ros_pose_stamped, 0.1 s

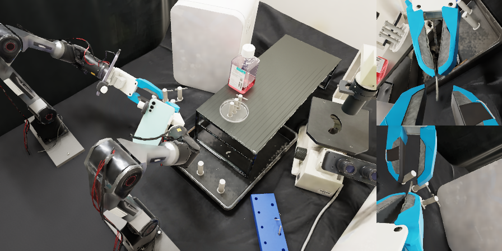R 314 -30 145, 47 80 -36, 66 -5 75, 2. L 310 10 148, 36 -85 -38, -66 6 -75, 30. Camera -108 -562 904, 44 44 -79, 71 -71 0
right_pose: {position: {x: 0.3143, y: -0.0301, z: 0.1451}, orientation: {x: -0.457, y: -0.688, z: -0.564, w: 0.030}}
right_gripper: {position: 0.0022}
left_pose: {position: {x: 0.3103, y: 0.0103, z: 0.1481}, orientation: {x: 0.406, y: -0.724, z: 0.555, w: 0.062}}
left_gripper: {position: 0.0298}

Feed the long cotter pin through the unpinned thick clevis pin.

right_pose: {position: {x: 0.3143, y: -0.0302, z: 0.1451}, orientation: {x: -0.456, y: -0.688, z: -0.564, w: 0.029}}
right_gripper: {position: 0.0000}
left_pose: {position: {x: 0.3160, y: 0.0136, z: 0.1462}, orientation: {x: 0.413, y: -0.721, z: 0.554, w: 0.054}}
left_gripper: {position: 0.0308}
